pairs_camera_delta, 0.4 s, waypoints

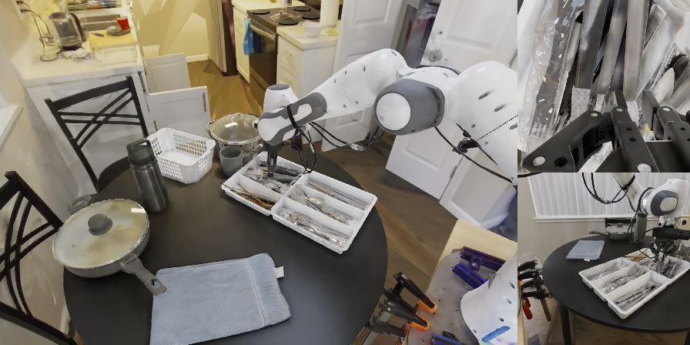R 47 -2 1144, -4 77 63, -7 63 -78, 22. Camera 785, -1 -77 -63

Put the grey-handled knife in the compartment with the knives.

position x=+0 y=+19 z=+13 rotation rx=+0.3 ry=+1.3 rz=+0.9 grip=+1
